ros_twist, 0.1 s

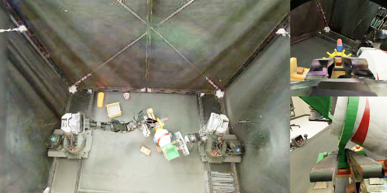R -36 -148 119, -38 93 0, 93 38 0, 9. L 122 -72 157, 29 -93 -25, -89 -35 28, 12. Camera -219 11 1244, 44 0 -90, 3 -100 2

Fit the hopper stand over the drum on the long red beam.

right_twist: {linear: {x: 0.000, y: 0.000, z: 0.000}, angular: {x: 0.00, y: 0.00, z: 0.00}}
right_gripper: {position: 0.000}
left_twist: {linear: {x: 0.000, y: 0.000, z: 0.000}, angular: {x: 0.00, y: 0.00, z: 0.00}}
left_gripper: {position: 0.000}
